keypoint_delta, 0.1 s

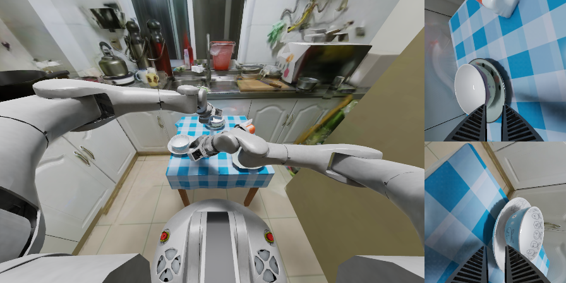R -104 474 451, -52 69 51, -48 -73 49, 26. L -7 435 670, 17 75 64, -19 66 -72, 23. Base. Head 0 42. Camera 535, 0 67 74, 100 -1 0

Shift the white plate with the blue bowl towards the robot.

R499505503499497503503504498 L500500500499503497501497503 B500500500 E500499
